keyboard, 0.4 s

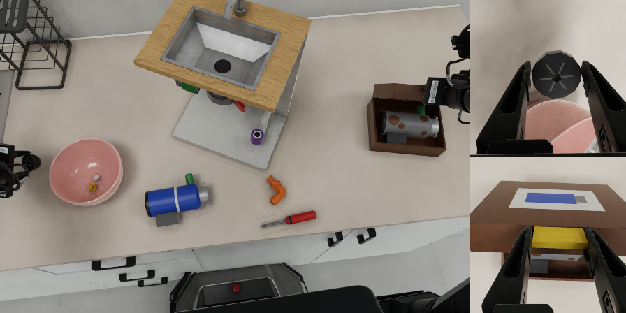R 403 594 418, 5 76 65, 100 0 -7, 40. L -445 696 303, 10 82 56, 15 -57 81, 38. Camera 763, 0 91 42, 100 0 0

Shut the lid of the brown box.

R> a3 f29 s34 x6 L> x11
